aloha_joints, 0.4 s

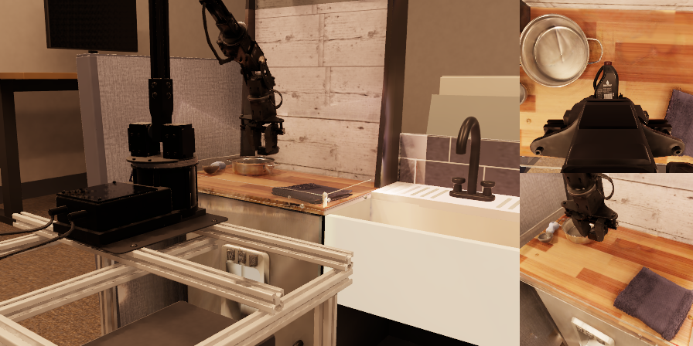R joints 7 1 36 3 38 5, 299 39 73, 27 4 -96, 3 -100 -3, 24. Camera -516 -560 203, 79 59 -18, 60 -80 0
[0.131, 0.022, 0.620, 0.058, 0.668, 0.094, 0.48]

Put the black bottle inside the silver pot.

[0.128, -0.030, 0.619, 0.050, 0.709, 0.100, 0.00]
